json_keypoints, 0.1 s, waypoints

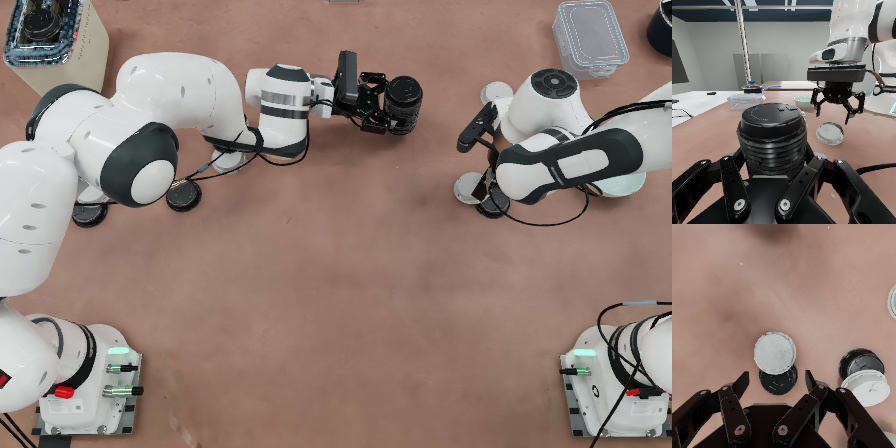R 379 -314 55, 0 1 -100, 78 -63 -1, 89. L 552 -128 102, 1 -97 -22, -100 -1 0, 84. Camera -97 15 1034, 36 1 -93, 0 -100 -1
{"right": {"points": [379.3, -314.6, 174.8, 336.8, -279.7, 55.1, 421.3, -348.1, 54.5]}, "left": {"points": [550.0, -11.0, 128.6, 499.6, -128.7, 101.9, 603.6, -127.3, 101.9]}}

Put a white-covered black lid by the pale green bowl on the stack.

{"right": {"points": [366.1, -325.7, 166.7, 321.8, -293.4, 46.9, 409.9, -357.2, 46.5]}, "left": {"points": [550.6, -11.0, 128.6, 505.4, -128.5, 101.8, 598.4, -127.5, 101.7]}}
